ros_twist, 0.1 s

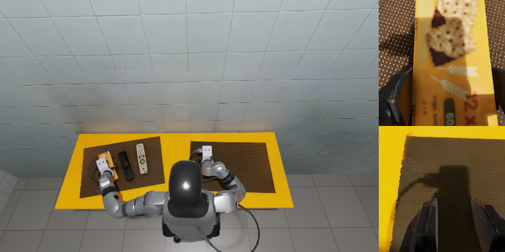R 281 -77 77, 67 4 -74, 5 -100 -1, 32. L 226 474 13, 62 32 -72, 48 -88 2, 72. Camera -166 -18 1123, 53 3 -85, 3 -100 -2

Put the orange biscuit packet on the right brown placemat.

right_twist: {linear: {x: 0.018, y: 0.275, z: -0.034}, angular: {x: 0.15, y: 0.04, z: 0.13}}
right_gripper: {position: 0.033}
left_twist: {linear: {x: 0.007, y: -0.008, z: 0.030}, angular: {x: -0.03, y: -0.02, z: -0.02}}
left_gripper: {position: 0.074}
